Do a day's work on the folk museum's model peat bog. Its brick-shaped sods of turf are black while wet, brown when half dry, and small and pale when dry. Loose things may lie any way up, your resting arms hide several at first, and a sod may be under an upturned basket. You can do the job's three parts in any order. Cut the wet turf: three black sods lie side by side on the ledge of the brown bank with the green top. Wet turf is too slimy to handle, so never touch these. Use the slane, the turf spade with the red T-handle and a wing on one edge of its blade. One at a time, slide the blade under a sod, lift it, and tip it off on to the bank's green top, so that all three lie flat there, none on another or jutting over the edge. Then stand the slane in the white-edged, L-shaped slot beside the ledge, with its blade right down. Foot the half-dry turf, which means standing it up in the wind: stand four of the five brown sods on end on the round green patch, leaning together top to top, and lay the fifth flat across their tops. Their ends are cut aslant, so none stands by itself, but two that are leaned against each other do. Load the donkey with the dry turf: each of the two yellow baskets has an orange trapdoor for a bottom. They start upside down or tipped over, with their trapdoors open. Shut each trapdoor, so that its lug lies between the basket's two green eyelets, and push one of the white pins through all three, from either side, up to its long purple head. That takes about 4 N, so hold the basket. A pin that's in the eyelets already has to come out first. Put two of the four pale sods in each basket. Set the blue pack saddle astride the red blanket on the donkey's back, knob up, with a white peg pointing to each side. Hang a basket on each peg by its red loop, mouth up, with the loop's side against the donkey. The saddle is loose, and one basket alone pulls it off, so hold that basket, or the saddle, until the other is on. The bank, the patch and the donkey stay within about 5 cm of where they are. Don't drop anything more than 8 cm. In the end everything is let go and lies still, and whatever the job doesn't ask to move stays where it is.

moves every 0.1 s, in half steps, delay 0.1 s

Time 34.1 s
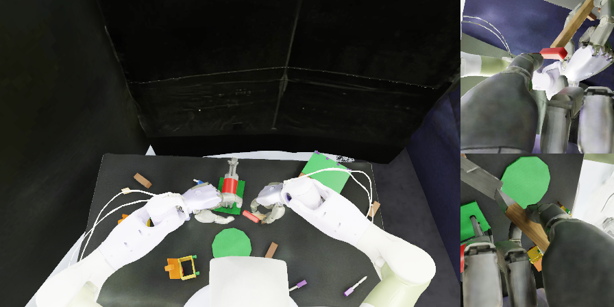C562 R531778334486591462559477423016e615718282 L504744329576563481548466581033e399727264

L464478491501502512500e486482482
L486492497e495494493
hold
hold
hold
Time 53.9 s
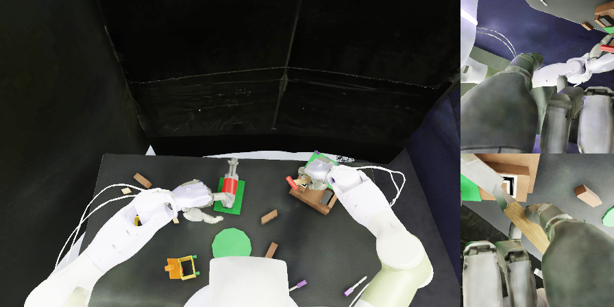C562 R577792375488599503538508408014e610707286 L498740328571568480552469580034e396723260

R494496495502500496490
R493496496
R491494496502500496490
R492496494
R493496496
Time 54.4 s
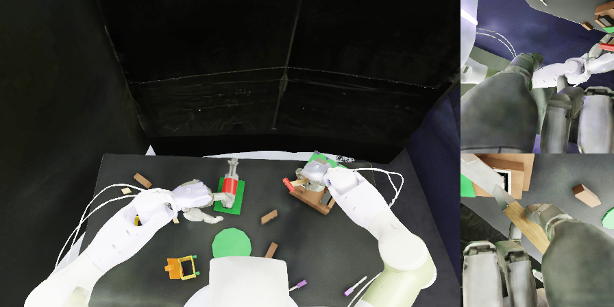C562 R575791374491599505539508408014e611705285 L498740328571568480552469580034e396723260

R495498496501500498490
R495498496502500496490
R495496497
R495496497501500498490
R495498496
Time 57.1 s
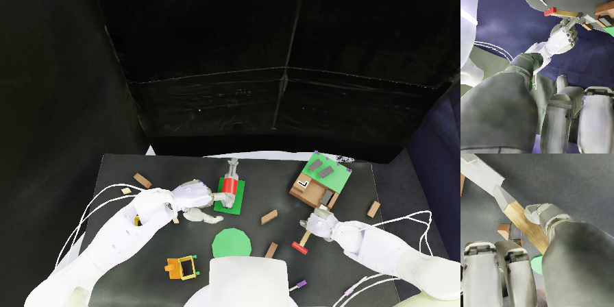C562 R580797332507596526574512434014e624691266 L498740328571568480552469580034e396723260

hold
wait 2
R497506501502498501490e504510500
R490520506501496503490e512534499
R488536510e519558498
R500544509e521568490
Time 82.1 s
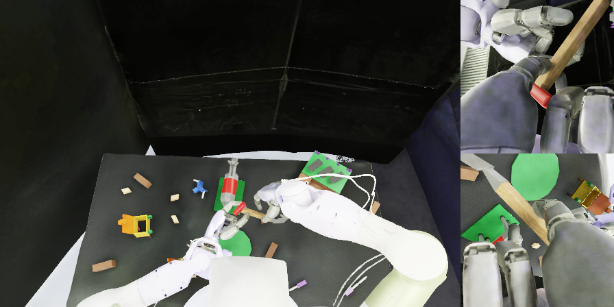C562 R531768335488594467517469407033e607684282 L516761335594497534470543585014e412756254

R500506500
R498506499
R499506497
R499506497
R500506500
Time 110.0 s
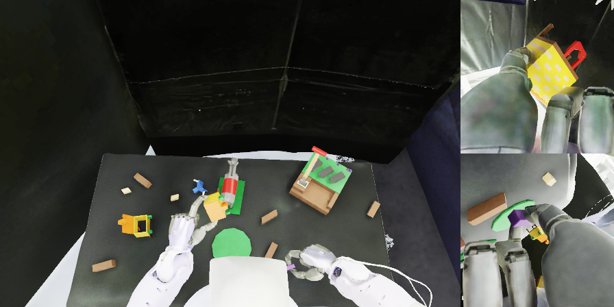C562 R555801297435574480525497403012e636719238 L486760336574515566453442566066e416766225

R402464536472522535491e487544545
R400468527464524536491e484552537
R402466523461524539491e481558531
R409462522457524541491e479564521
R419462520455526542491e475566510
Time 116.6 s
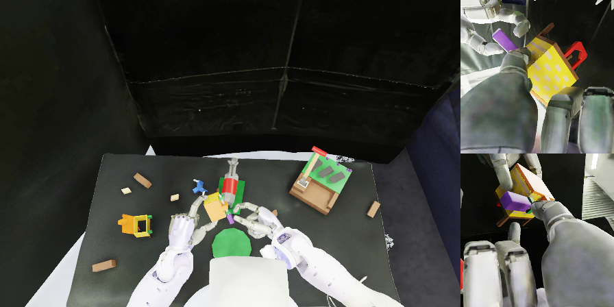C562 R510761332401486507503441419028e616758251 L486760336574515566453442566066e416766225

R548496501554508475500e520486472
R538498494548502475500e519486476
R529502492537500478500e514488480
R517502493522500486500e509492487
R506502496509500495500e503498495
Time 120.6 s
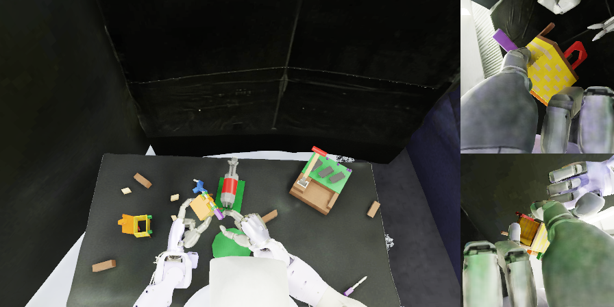C562 R497780331406523527487549414028e600771250 L479766334580495560442518579066e417765217

L499506484472506453490e503498479
L501504485474506454490e503498481
L501502485476506457490e502498483
L500498487479506461490e502498483
L502496487482504464490e503498486
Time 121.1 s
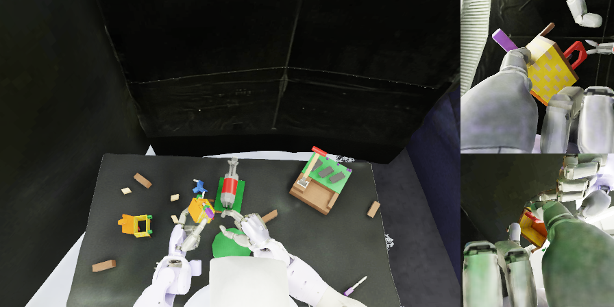C562 R497780331406523527487549414028e600771250 L479767331577476559463558572066e417765212

L503496488486504469490e502498487
L503498490488504474490e501498489
L501496494492502480490e502498492
L500498496496502489490e500500496
Le501500498
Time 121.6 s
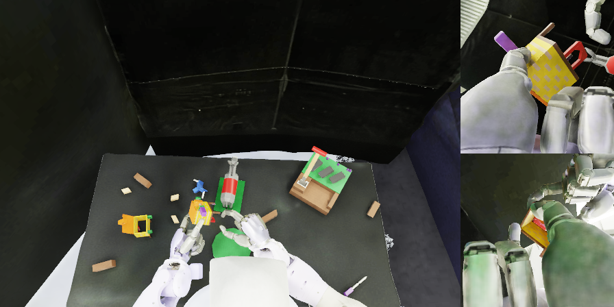C562 R497780331406523527487549414028e600771250 L479767328571465561480573565066e418764210

hold
hold
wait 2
L500504500495500496490e501500498
L500516500487502485490e504502497
L498532499477504471490e505502494
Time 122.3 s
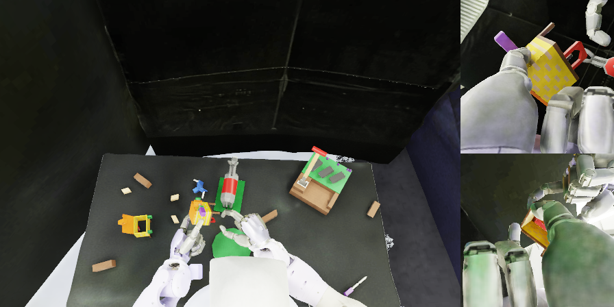C562 R497780331406523527487549414028e600771250 L479767328570464561484576563066e418764209

L496540498468506460490e506502492
L497540496467508455490e509502491
L498536495469506454490e509502491
L498528495473504455490e508502493
L498520495480504463490e505502494
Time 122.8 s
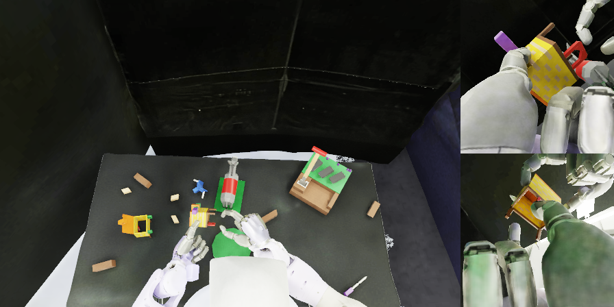C562 R497780331406523527487549414028e600771250 L478777327558457569520590540066e420765208

L499510497489502477490e504500495
L501504498495502491490e501500498
hold
hold
hold
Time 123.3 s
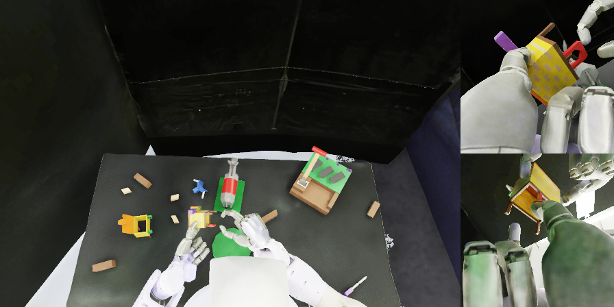C562 R497780331406523527487549414029e600771250 L478779327553454571533589533066e421765207

hold
R500500500500500500538
R500500500500500500538
R500500500500500500520
hold
hold
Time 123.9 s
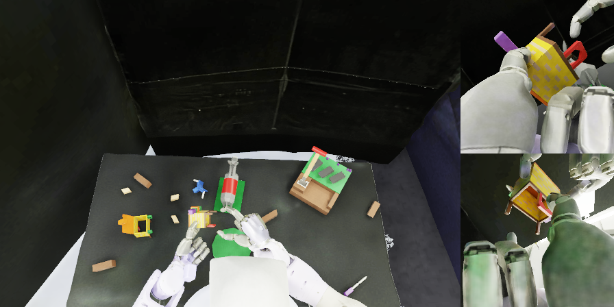C562 R497780331406523527487549414065e599771250 L478779327553454571533589533066e421765207

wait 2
R487504503
R478506505
R478504505
R481504506
R481502506
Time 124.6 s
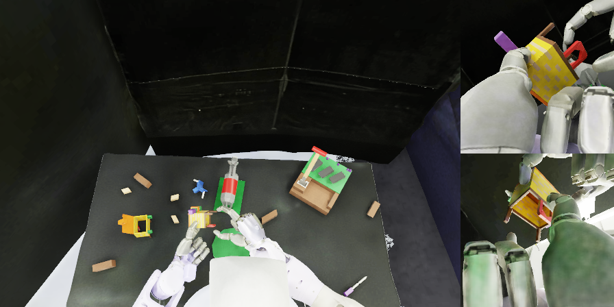C562 R493781332406523527487549414066e596773251 L478779327553454571533589533066e421765207

R482502505
R485502504
R487502503
R487502503
R487502503
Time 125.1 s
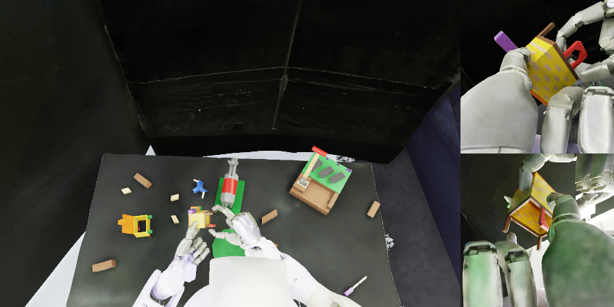C562 R489782333406523527487549414066e593774253 L478779327553454571533589533066e421765207

R489502504
R491502505
R492502503
R493500501
R495500502
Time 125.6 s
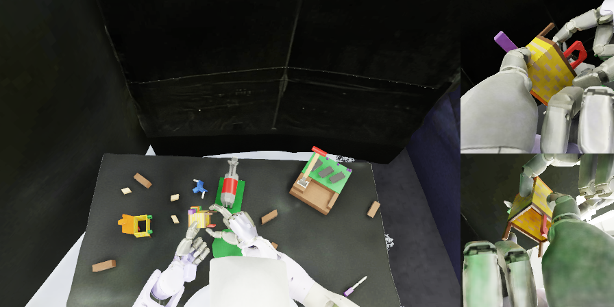C562 R487783334406523527487549414066e590775254 L478779327553454571533589533066e421765207

R494500504
R492500503
R493502501
R495502502
R494500504
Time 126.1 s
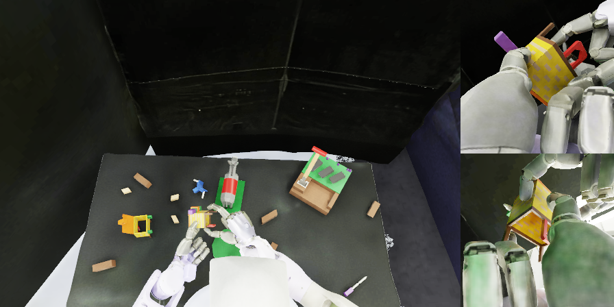C562 R485783334406523527487549414066e589775254 L478779327553454571533589533066e421765207

R492500503
R493502501
R493502501
R495500502
hold
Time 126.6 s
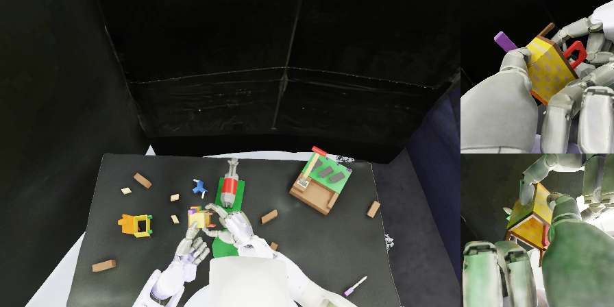C562 R483784335406523527487549414066e587775255 L478779327553454571533589533066e421765207

hold
hold
hold
R500500500500502500463
R500500500500502500463
R498500499500500500484
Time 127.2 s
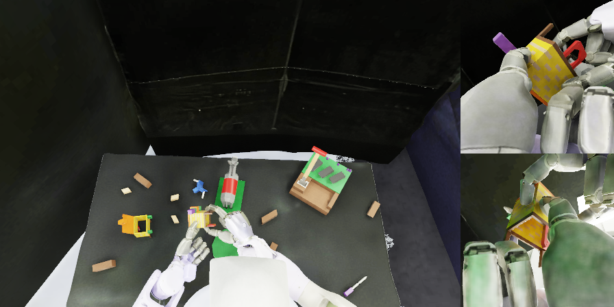C562 R483784335407523528486549414049e587775255 L478779327553454571533589533066e421765207

R500500500500500500484
R500500500500500500484
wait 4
L500500500500500500523
L500500500500500500523
L500500500500500500515
hold
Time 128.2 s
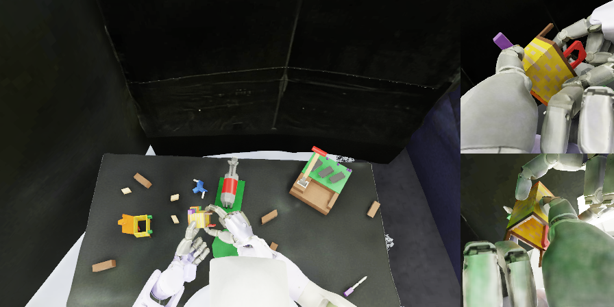C562 R483784335407523528486549414049e587775255 L478779327553454571533589533082e420765207

hold
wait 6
L482502500498498499500e494494495
L439510497496496500500e476478486
L390514493493494501500e454456475
L356504489490492502500e441436471
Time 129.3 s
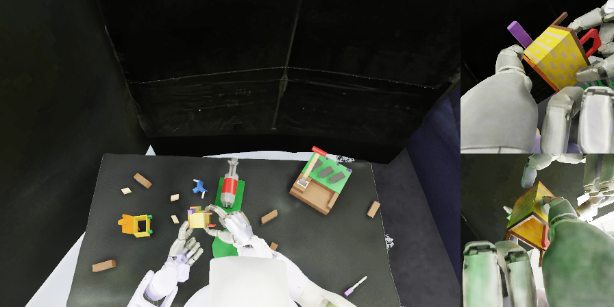C562 R483784335407523528486549414049e587775255 L469780326551455573533589531083e417761205

L347482489495492502500e436422475
L359458493e438418485
L385444499502500501500e447424494
L420444503504502500500e460438500
L459462502e476460504
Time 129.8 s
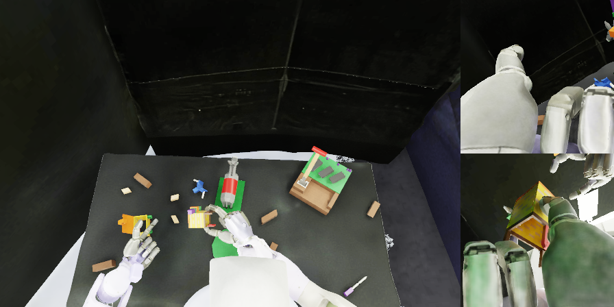C562 R483784335407523528486549414049e587775255 L434771325548457576531590531083e403743201

L487484500e490484502
hold
hold
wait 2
L510474503503502499500e504502497
L531414504504506500500e508504488
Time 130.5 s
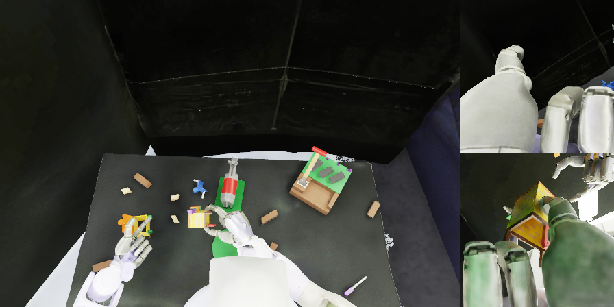C562 R483784335407523528486549414049e587775255 L431766326549456575532589532083e400739201

L546376496504508500500e513506482
L538400490504508502500e510504485
L516460495e505502494
L503494499
hold
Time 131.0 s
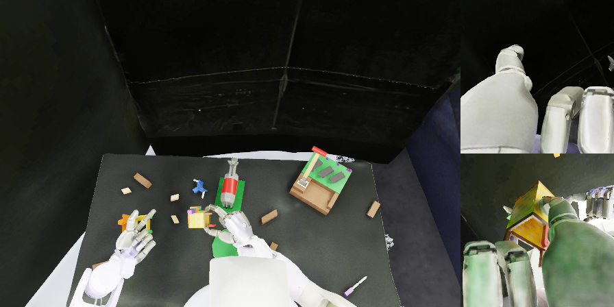C562 R483784335407523528486549414049e587775256 L438746325553454571533589533083e402740198

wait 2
R492500498499498497490e500498504
R473498491500490491490e498494517
R452498481499480484490e496488531
R436500471499474475490e493482546
R429508463502470463490e492474556
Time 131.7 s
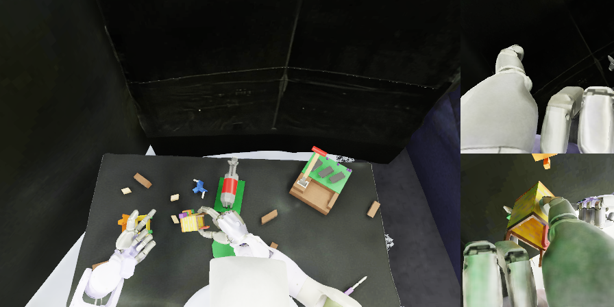C562 R476784332407532518500549413049e586773260 L438747325553454571533589533083e402740198

R432518458505468453490e491466564
R445530457509470446490e491458569
R465540463514474440490e490450571
R488548474518478435490e491444569
R512552490522482433490e491442563
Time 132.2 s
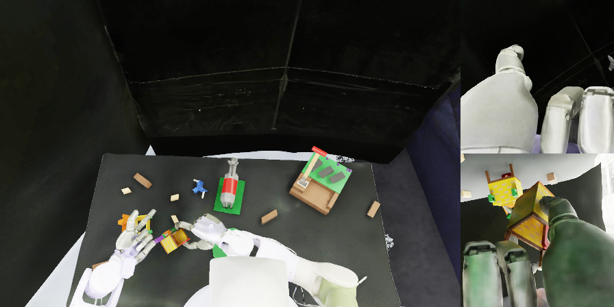C562 R462793321431573499546542422049e584763277 L438747325553454571533589533083e402740198

R534550508525488435490e492440556
R550542520528492438490e494440548
R557530530529496445490e496444540
R553518533527498455490e496452531
R543510530520500468490e497464521
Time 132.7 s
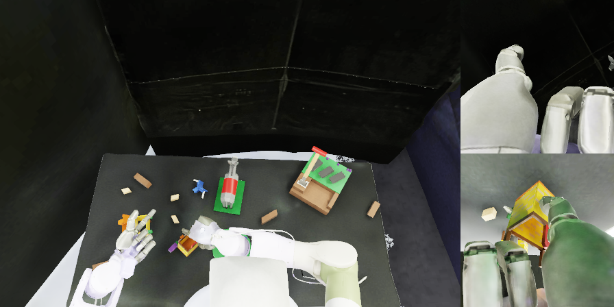C562 R473805324481597516572525435049e582749290 L438747325553454571533589533083e402740198

R526504519511502481490e498480513
R510500507504500493490e500492504
hold
hold
hold
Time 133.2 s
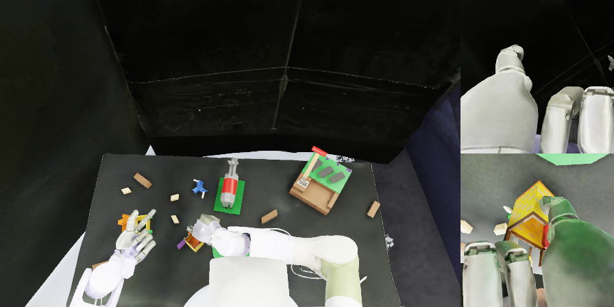C562 R477806327493597523575520437049e582744293 L438747325553454571533589533083e402740198

hold
R502504501
R500506500
R500508500
R500508500
R498508499e496488507
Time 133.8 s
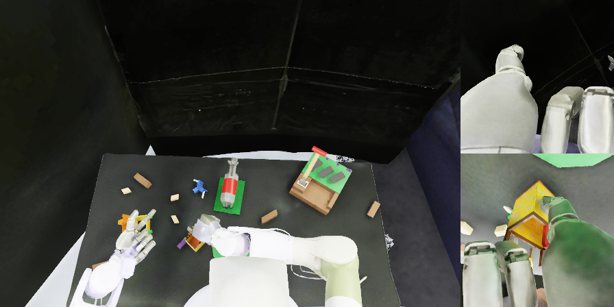C562 R478807327493597523574521437049e582744293 L438747325553454571533589533083e402740198

R499508497497500501490e496486509
R499504502
R500506500
R498508499
R498508499
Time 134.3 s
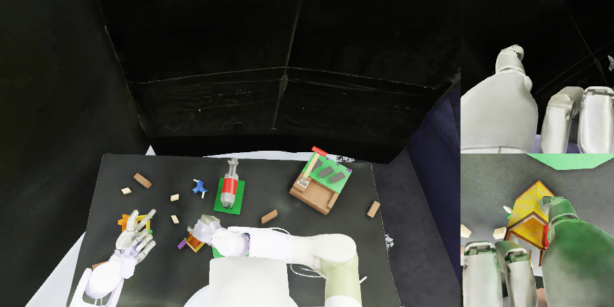C562 R478808327492597522574520436049e581743294 L438747325553454571533589533083e402740198

R500508500
R501508498
R499506497
hold
Re497492505
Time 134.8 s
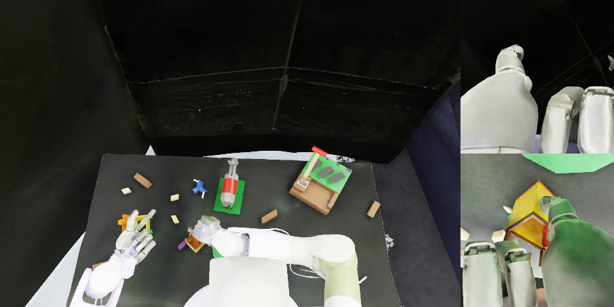C562 R478810327492597522574520436049e581744293 L438747325553454571533589533083e402740198

Re500492504
hold
hold
hold
R500500500500500500522
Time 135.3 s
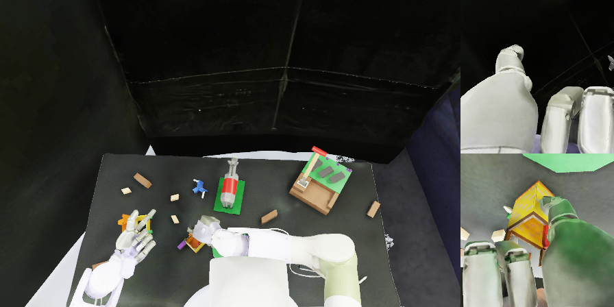C562 R477810327492597522574520436049e580743294 L438747325553454571533589533083e402740198

R500498500500500500522
R500500500500500500515
hold
hold
hold
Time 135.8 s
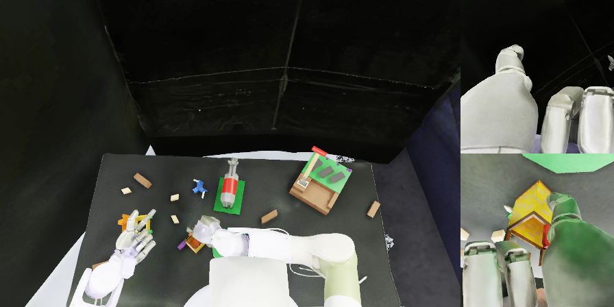C562 R478810327492597522574520436065e580743294 L438747325553454571533589533083e402740198

hold
R501488498
R502476496
R506472496
R506472496
R504472497
R503484499
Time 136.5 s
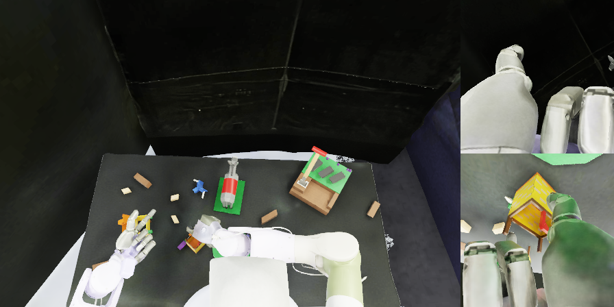C562 R478804326492597522575520436065e582741294 L438747325553454571533589533084e402740198

hold
hold
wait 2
L492504503501498503500e500498500
L472512506507494512500e496494500
L446522509514492525500e490486502
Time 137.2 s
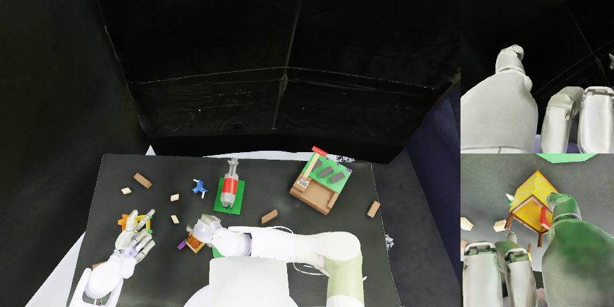C562 R478803326492597522574520436065e583740294 L437747325553455571530589534084e402739198

L426532510520490537500e487478505
L415536505524492547500e483474507
L413540495524498552500e482470509
L416544485525506554500e481468511
L425548472521514557500e480466514
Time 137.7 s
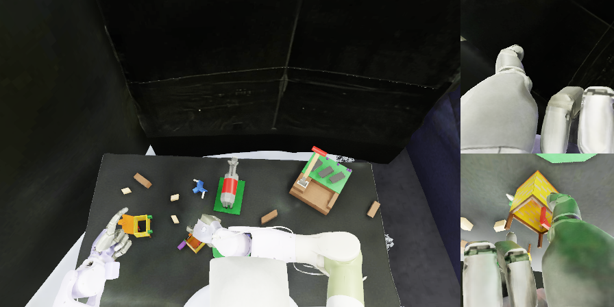C562 R478803326492597522574520436065e583740294 L415757326566465566492584553084e398733200

L435552459516522554500e481464515
L443554448508528546500e482466518
L452554439503532539500e484470519
L457550434498534532500e487474518
L462544437492530525500e487476518
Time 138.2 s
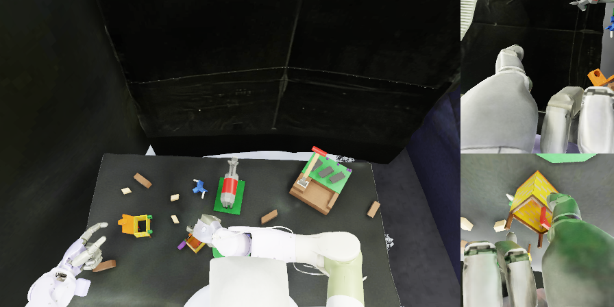C562 R478803326492597522574520436065e583740294 L399771313590494544473570566084e393725204

L467534444489524517500e490480515
L476524455490520511500e492486512
L486512473495512506500e496492507
L495504491e499496502
hold
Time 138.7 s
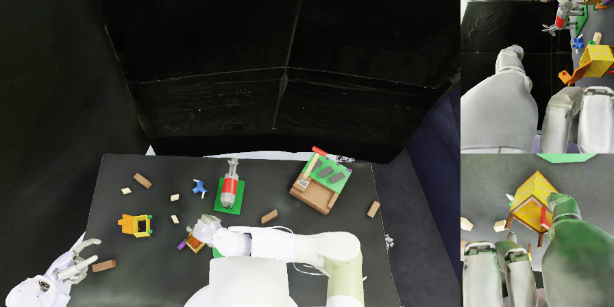C562 R478803326492597522574520436065e583740294 L392778301596508527475571566084e391721207

hold
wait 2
L502504501e500502500
L503516504499500506500e500506504
L505532512500502513500e500512509
L509544518502504519500e499520515
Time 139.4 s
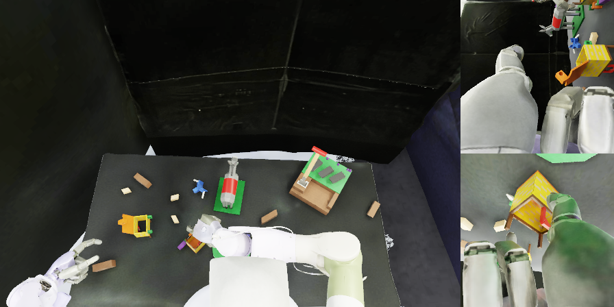C562 R478803326492597522574520436065e583740294 L393780302596511527473570566084e391722208

L512552526505506522500e499524520
L514558531506508528500e500528527
L516558539508510533500e500528531
L519556543512514535500e500526536
L522552546515518538500e500524540
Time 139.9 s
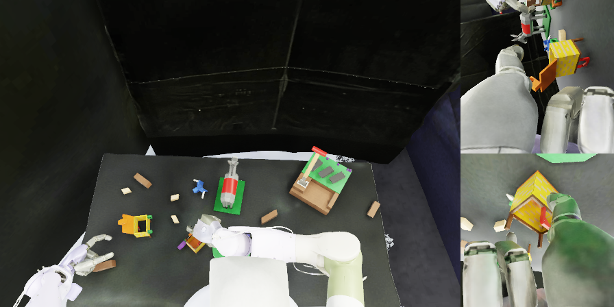C562 R478803326492597522574520436065e583740294 L397796309592535520462559572084e391729214

L522544551518520540500e499520542
L519536552519522538500e500516545
L516526553521524539500e500512545
L516518550521524539500e499508542
L513512546521524535500e501504538
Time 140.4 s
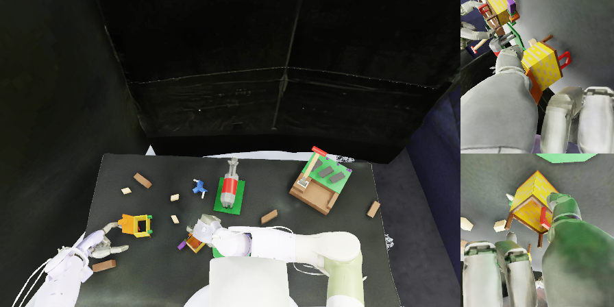C562 R478803326492597522574520436065e583740294 L402807322576564511462531587084e391733225

L511506541519522529500e500502536
L510500534514520525500e499498529
L506498525511514519500e501498521
L501498516508508511500e501498512
L500500504e500500504
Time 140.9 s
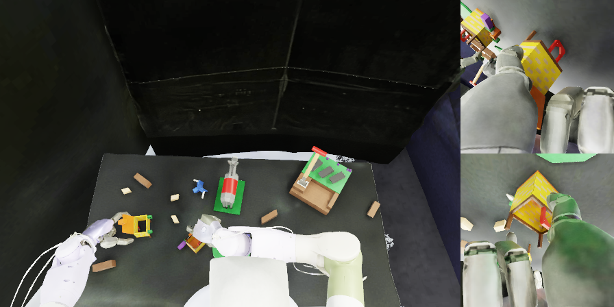C562 R478803326492597522574520436065e583740294 L404808330561579509473511596084e391733233

hold
hold
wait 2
R513488497497502501500e515496496
R542454492492504503500e552484490
R574416485489504504500e586468480
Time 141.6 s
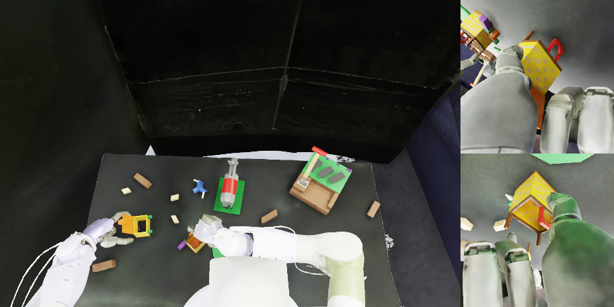C562 R481800325492598520574519435065e586739294 L404808330560579509474509596084e391733233

R589396477491502505500e603460468
R584404470495502502500e592462463
R558438477e559474471
R524476492e524490487
R505496498
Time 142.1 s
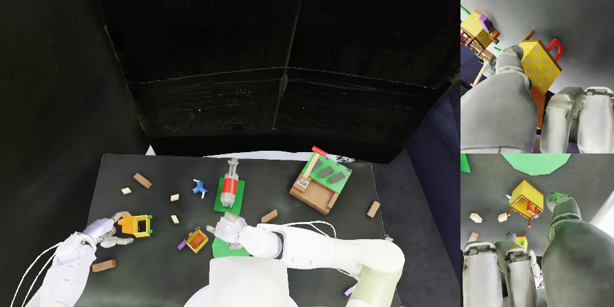C562 R498779319490598515572517433065e605731287 L404808330560579509474509596084e391733233

hold
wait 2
R504504502496500503500e504502495
R514512503492502507500e516508486
R529526505488506512500e529514472
R546540507484510514500e542518456
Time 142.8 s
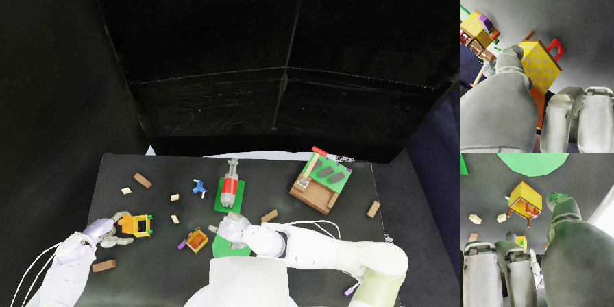C562 R500781319486599510571517432065e609732284 L404808330560579509474509596084e391733233

R565550508482514518500e551518441
R586558507481516520500e560514427
R606566501483516521500e565506414
R625570490487518518500e565494405
R645568478488518514500e561478398
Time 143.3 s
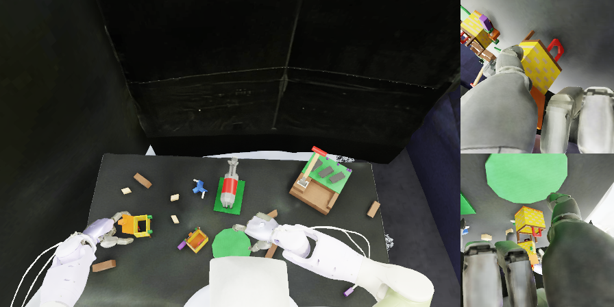C562 R522795320469595498559518421065e623734266 L404808330560579509474509596084e391733233

R662564466493514510500e555460398
R673556451498510504500e546442402
R677542435501506498500e538426409
R676526424502500492500e525414421
R670510417504496487500e514408436
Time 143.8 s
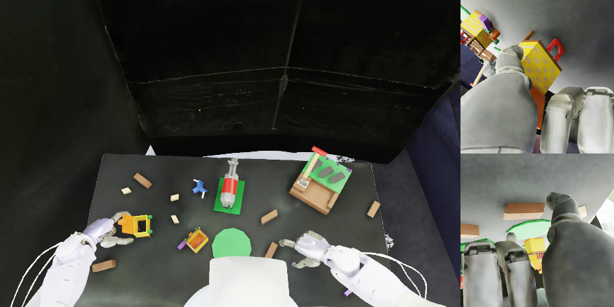C562 R565809307464593498551518416065e635721242 L404808330560579509474509596084e391733233

R658494415505490485500e504404451
R642484411502484483500e495406469
R622476420500482482500e489412481
R601470431501482485500e487424491
R578472445500484487500e486438497
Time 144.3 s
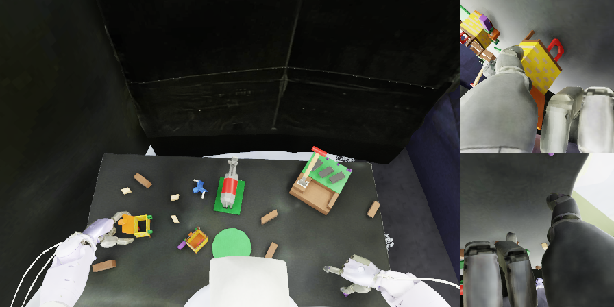C562 R602805286477597498563513423065e635698231 L404808330560579509474509596084e391733233

R555476460499486488500e488454501
R531484477499492493500e493474501
R512494490e497490501
hold
hold
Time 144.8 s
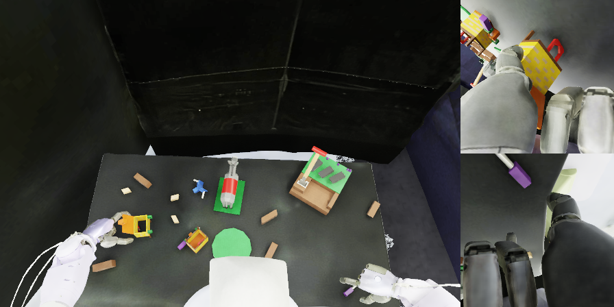C562 R612801279484599496569508428065e633690231 L404808330560579509474509596084e391733233

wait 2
R502522501e505518507
R502560501e514550516
R496566500e514558516
R494534499e507530508
R497508501
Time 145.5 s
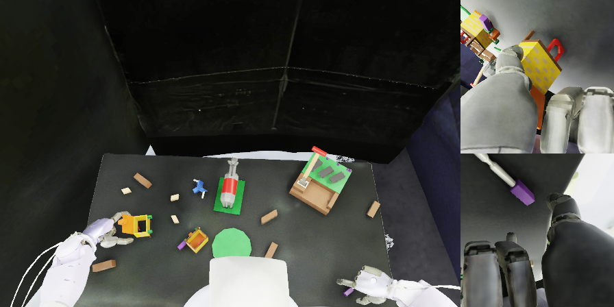C562 R612811279484599496569508428066e635697233 L404808330560579509474509596084e391733233

hold
hold
hold
R501506498501498498463 L507504504
R502512496501496498463 L513508504
R503512495501498498486 L513510504
